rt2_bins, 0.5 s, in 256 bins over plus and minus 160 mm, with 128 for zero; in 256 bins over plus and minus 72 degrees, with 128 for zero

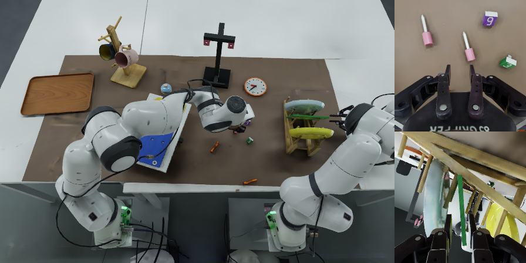R 424 -640 112, 16 96 -22, -93 8 -35, 23. L 386 -153 63, 21 -6 -97, -42 -91 -3, 36. Camera -168 -4 1145, 44 1 -90, 2 -100 0

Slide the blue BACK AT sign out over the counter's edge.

0 129 129 128 128 128 128 190 96 204 147 134 135 75 63
